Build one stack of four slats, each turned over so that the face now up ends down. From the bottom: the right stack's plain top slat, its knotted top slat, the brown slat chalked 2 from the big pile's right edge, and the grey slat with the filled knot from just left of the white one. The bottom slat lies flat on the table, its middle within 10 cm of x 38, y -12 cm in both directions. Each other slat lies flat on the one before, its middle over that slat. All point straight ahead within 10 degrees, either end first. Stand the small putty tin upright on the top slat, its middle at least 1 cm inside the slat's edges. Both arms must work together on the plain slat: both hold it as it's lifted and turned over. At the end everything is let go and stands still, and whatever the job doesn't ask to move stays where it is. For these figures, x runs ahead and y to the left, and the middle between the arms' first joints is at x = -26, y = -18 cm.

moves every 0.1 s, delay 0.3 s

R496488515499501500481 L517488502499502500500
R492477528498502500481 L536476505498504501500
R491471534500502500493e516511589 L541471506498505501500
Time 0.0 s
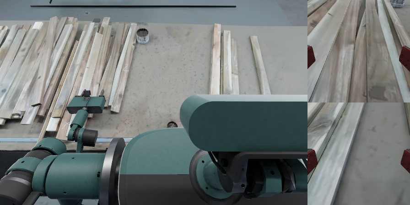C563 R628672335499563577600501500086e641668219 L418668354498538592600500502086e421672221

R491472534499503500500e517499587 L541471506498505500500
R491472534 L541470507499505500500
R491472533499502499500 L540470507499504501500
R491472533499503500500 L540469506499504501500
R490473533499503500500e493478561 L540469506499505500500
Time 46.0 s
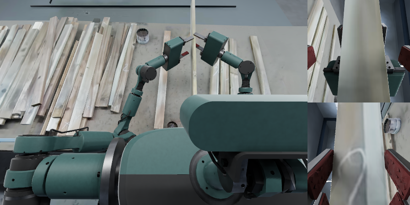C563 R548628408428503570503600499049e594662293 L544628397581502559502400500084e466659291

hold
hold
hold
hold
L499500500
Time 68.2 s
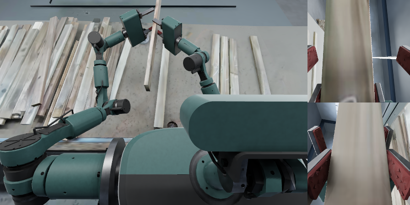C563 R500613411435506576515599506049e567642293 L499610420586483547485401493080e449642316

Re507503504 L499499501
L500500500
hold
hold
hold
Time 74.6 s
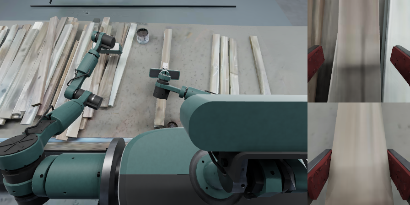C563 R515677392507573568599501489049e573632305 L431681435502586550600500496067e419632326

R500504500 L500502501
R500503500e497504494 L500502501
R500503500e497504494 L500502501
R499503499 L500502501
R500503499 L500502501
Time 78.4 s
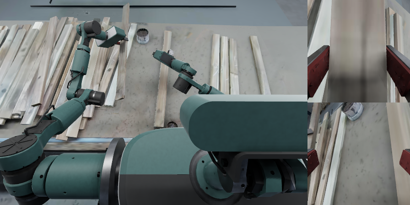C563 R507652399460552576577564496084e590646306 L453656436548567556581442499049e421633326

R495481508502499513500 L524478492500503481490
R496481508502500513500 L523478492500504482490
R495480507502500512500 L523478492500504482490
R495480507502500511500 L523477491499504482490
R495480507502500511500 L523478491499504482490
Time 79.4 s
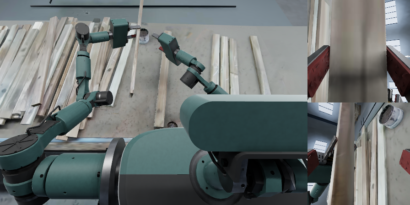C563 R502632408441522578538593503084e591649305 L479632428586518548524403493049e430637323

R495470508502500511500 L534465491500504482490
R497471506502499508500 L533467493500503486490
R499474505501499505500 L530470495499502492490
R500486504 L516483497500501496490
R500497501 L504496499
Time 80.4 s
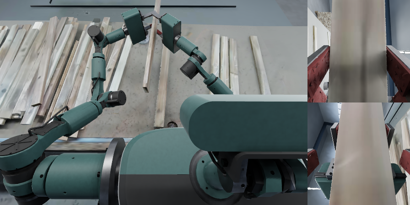C563 R499611413437503578515599508084e587644308 L501610422591484539485401492049e445635322

R500500500500500500460
R500500500500500500460
R500500500500500500460
R500500500500500500460
R500500500500500500460
R500500500500500500460
R500500500500500500460
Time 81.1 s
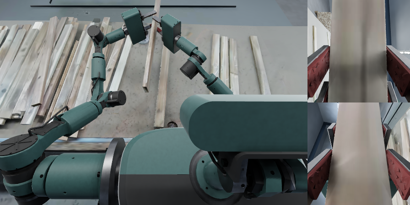C563 R500611413438504578515599508049e587644308 L501610422590483539485401492049e445635322

hold
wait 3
L500500500500500500532
L500500500500500500532
L500500500500500500524
L500500500500500500506
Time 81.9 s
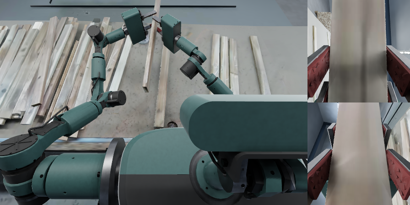C563 R500611413438504578515599508049e587644308 L501610422590483539485401492052e445635322

hold
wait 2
L494501501
L488501501
L486501502
L488502502
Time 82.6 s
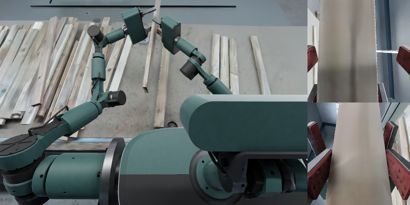C563 R499613413437505578515599506049e587644307 L501610422590483539485401492080e444635322

L476488503
L462475504
L457470505
L457470505
L476483503
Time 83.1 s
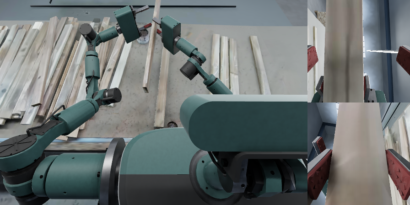C563 R499613413437505578515599506049e587644307 L491607423590483539485401493080e439634324

L494496501
hold
hold
hold
R496505499500500498490e498499500
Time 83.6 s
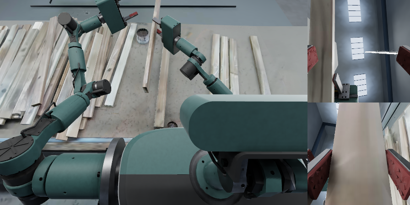C563 R499613413437505578515599506049e587644308 L476596425590482540484402491080e430628328

R486520495498499491490e496496501
R478540489495499481490e493491503
R475557483494498473490e490488503
R480568480494498466490e489485503
R493573478494499462490e487483503
R509570479495499459490e487483502
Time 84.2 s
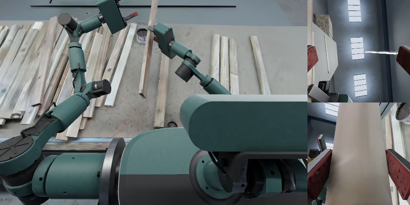C563 R494623411439517577529596502049e586642308 L476596425590482540484402491080e430628328

R525563482495501458490e486482502
R538549485497502460490e487483501
R544535488497503464490e489486499
R543522491497504469490e489487499
R534510493499503477490e492491499
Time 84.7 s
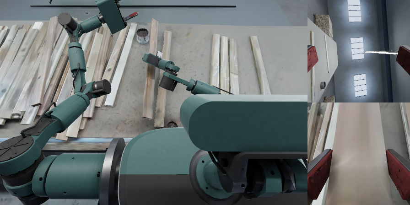C563 R497663399473565571590544494049e578632309 L476596425590482540484402491080e430628328

R521504496500502487490e496496499
R508502499500501496490e499498500
hold
hold
hold
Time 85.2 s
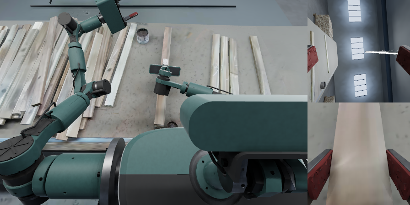C563 R514672395506572569599502489049e574628309 L476596425590482540484402491080e430628328

hold
R501502500
R501505500
R501506500
R500505500
R500504500e494502493
R500504500499501500490e493503493
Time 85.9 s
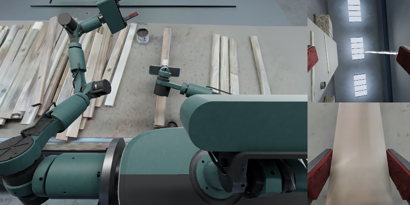C563 R514673394506572569599502490049e574628309 L476596425590482540484402491080e430628328

R501505500
R499502500
R500503500
R500503500
R500502500
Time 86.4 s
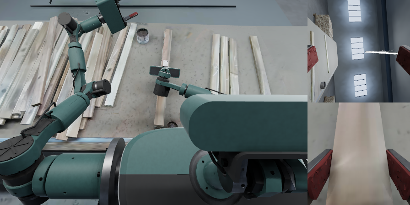C563 R515675395507573568599502488049e572629307 L476596425590482540484402491080e430628327

R500503500
R500503500
R500503500
R500504500e496504494
R500504499e496505493
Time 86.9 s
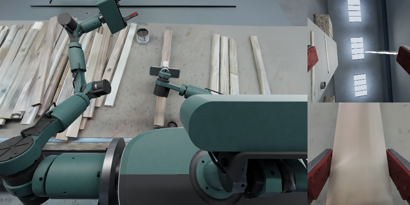C563 R515676395507573568599502488049e572629306 L476596425590482540484402491080e430628327

R500504499
R500502500
hold
hold
hold
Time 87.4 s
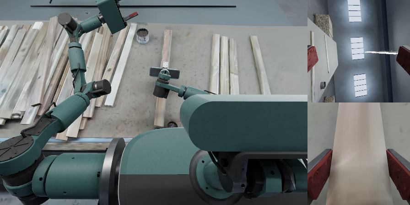C563 R515678395507572569599501488049e571631305 L476596425590482540484402491080e430628327

hold
R500501499500500500532
R500500500500500500532
R500500500500500500524
R500500500500500500506
hold
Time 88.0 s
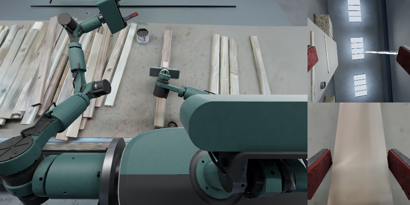C563 R515678395507572569599502489065e571631305 L476596425590482540484402491080e430628327

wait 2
R500488500
R500475500
R500471500
R500471500
R500484500
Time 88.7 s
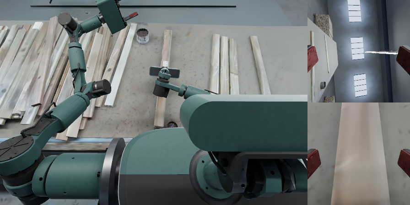C563 R515676395507572569599502488080e571630305 L476596425590482540484402491080e430628327

R500496501
hold
hold
hold
hold
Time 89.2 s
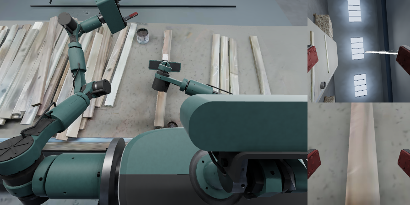C563 R514664396506571570599502489080e572626308 L476596425590482540484402491080e430628327

R499501498499499499500e500500500
R495501493498496499500e503501502
R491501486495493500500e507503504
R489502478493489500500e510504506
R486502470491485499500e513506507
R486503463489481498500e514505508
R486502455489477497500e517505509
R490501447489474496500e519506510
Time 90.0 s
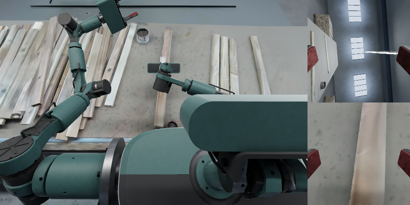C563 R509664387497577563600500504080e575628310 L476596425590482540484402491080e430628327

R494500440490471496500e521506510
R500500436490469495500e522506509
R507500433491467494500e521506508
R514500432493466493500e521506507
R522501433494466493500e521505507
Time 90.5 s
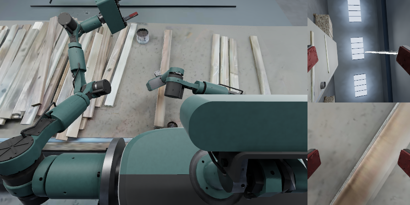C563 R503665359478589540586498551080e585631315 L476596425590482540484402491080e430628327

R527501438495468494500e521505506
R530502445496471494500e518504505
R530502453497474494500e515503504
R527501463498478495500e512503503
R522501474499484496500e509502502
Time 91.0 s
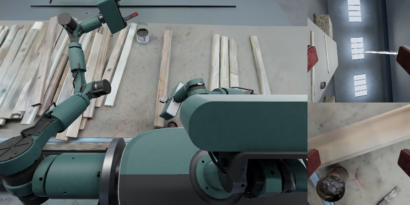C563 R514665323474596512538498593080e595633319 L476596425590482540484402491080e430628327

R513501485499491498500e506501501
R504500495500497500500e503501500
hold
hold
hold
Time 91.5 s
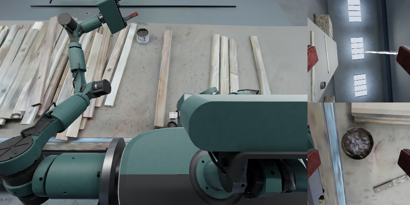C563 R525666307478598502507500600080e601634320 L476596425590482540484402491080e430628327

hold
R499506500
R498512500
R498514499
R498514500
R498513500e500509494
R499511500e500508495
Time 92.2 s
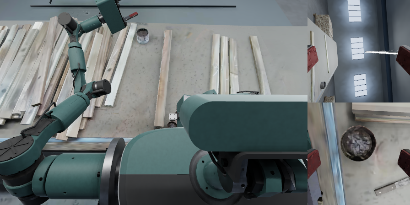C563 R524669307478598502507499600080e601636319 L476596425590482540484402491080e430628327

R499510499
R499508500
R498507500
R498507500
R499507500
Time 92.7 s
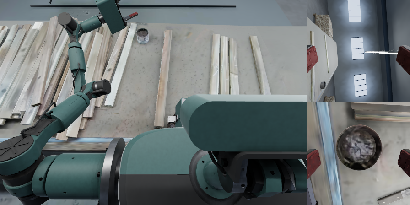C563 R523675307478598502507499600080e603640317 L476596425590482540484402491080e430628327

R499507500499500499500
R499506500e501496503
R499505500e503496504
R499504500
R499504500
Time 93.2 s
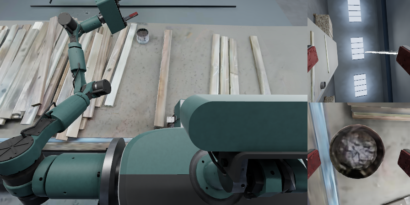C563 R523680307479598501507500600080e603641316 L476596425590482540484402491080e430628327

R499504500
R499504500
R500502500
R500502501
R499503500e502496503
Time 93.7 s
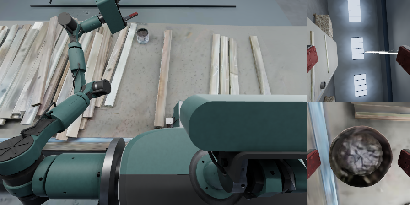C563 R522682307479598501507500600080e604640317 L476596425590482540484402491080e430628327

R499503500e502495504
R500503500
R500503500
R499503500
R499503500
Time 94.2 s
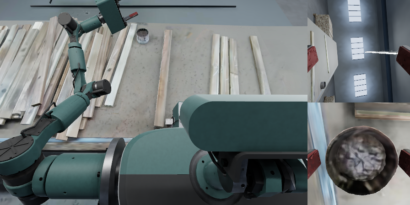C563 R522683307479598501507500600080e604640317 L476596425590482540484402491080e430628327

R499503500
R499503500
hold
hold
hold
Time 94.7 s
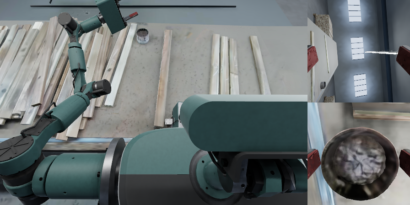C563 R522685307479598501507500600080e604640317 L476597425590482540484402491080e430628327

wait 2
R500500500500500500460
R500500500500500500460
R500500500500500500460
R500500500500500500460
R500500500500500500460
